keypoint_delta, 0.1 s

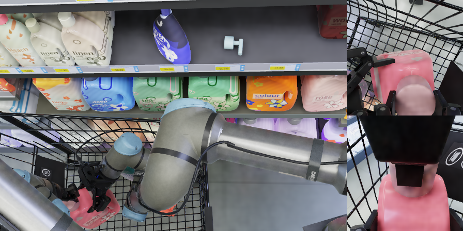R -448 1369 277, -64 63 -43, -52 6 85, 83. L -480 1304 260, 11 99 0, -90 10 -43, 50. Camera 860, -10 92 39, 99 10 0

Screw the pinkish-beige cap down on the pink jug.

R500500500479503534521498465 L501504502534495522466503475
